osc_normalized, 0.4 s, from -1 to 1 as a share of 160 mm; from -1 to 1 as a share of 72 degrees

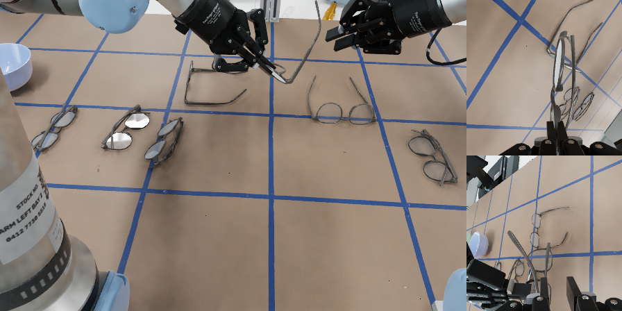R 477 -94 239, 40 68 -61, 10 -70 -71, 21. L 462 22 188, 2 -73 -68, 57 -56 61, 4. Camera -134 47 572, 69 4 -72, 6 -100 1

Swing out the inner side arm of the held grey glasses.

[0.088, 0.223, -0.116, 0.023, 0.069, 0.036, 0.54, 0.001, 0.002, 0.000, 0.005, -0.270, -0.257, 1.00]
